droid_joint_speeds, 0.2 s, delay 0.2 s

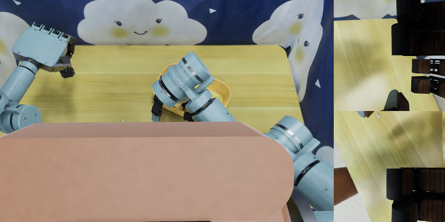R joints 154 -120 -119 -47 -21 103 59, 364 -43 81, -63 43 -65, -25 68 69, 144, tips -78 -43 123, -126 -205 90, -99 -215 89, -14 -81 61, 5 -92 52. L joints -31 106 -117 120 -13 -88 31, 508 274 167, 2 15 -99, 100 9 4, 21, tips -72 82 101, -70 109 105, -48 122 106, -12 82 60, 8 91 52. Camera 8 -14 846, 44 -2 -90, -1 -100 1

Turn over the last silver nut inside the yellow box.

[0.06, -0.02, 0.05, 0.11, 0.03, -0.01, -0.03, 0.00, 0.000, 0.000, 0.000, 0.000, 0.000, 0.000, 0.000, 0.000, 0.000, 0.000, 0.000, 0.000, 0.000, 0.000, 0.000, 0.00, 0.00, 0.00, 0.00, 0.00, 0.00, 0.00, 0.85, 0.000, 0.000, 0.000, 0.000, 0.000, 0.000, 0.000, 0.000, 0.000, 0.000, 0.000, 0.000, 0.000, 0.000, 0.000]
